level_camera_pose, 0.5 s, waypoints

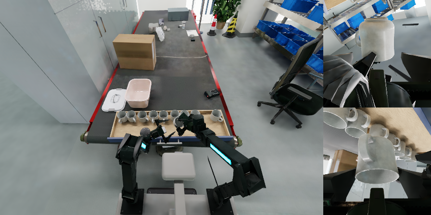R 106 736 478, -52 52 68, -72 18 -68, 78. L 40 753 454, 90 -7 43, -41 -46 78, 87. Camera 959, -2 77 64, 100 3 0
R527684369448552568428518432078 L510688364590493543459454578087

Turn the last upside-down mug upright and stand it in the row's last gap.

R560686392503567574400502502036 L501690359591494542461455580088
